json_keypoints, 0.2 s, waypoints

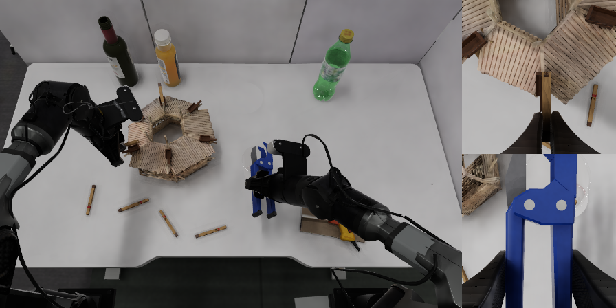R 257 -79 137, 39 40 -83, 5 -91 -42, 46. L 329 236 173, 12 -9 -99, -88 -48 -6, 6. Camera -5 -8 859, 42 0 -91, 1 -100 0
{"right": {"points": [210.7, -127.4, 236.7, 255.3, -49.2, 150.8, 258.7, -109.3, 123.3]}, "left": {"points": [314.6, 247.9, 291.6, 317.7, 230.3, 172.2, 340.5, 242.7, 173.8]}}

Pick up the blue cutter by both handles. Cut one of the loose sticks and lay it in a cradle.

{"right": {"points": [209.9, -126.4, 237.3, 254.4, -48.9, 150.7, 257.8, -108.9, 123.8]}, "left": {"points": [316.7, 255.5, 273.8, 322.2, 241.8, 154.3, 339.8, 251.2, 155.7]}}
